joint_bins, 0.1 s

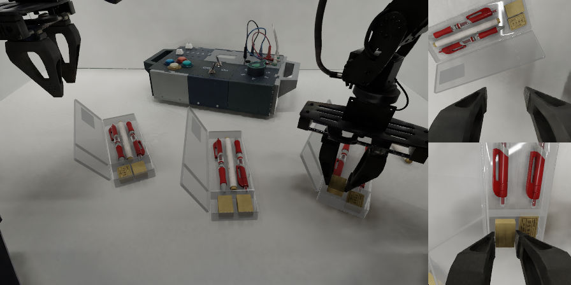R joints 34 4 61 -3 25 69, 171 -177 38, 0 1 -100, -52 -85 0, 21. L joints -14 -13 42 1 59 72, 247 231 172, 1 0 -100, -100 -4 -1, 39. Camera -104 13 312, 81 0 -59, -1 -100 0

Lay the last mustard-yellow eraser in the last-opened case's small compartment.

128 128 128 128 128 128 135 128 128 128 128 128 128 147
